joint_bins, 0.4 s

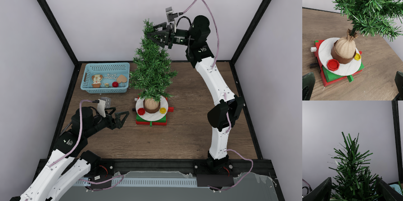R joints 20 114 124 9 -66 31, 411 4 517, 6 99 14, 97 -2 -24, 52. L joints -29 31 40 -30 14 -25, 196 148 267, 67 -65 -36, -48 -75 46, 94. Camera -168 -8 952, 52 2 -85, 0 -100 -2

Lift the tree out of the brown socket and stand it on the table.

128 128 127 128 128 128 137 128 128 128 128 128 128 255
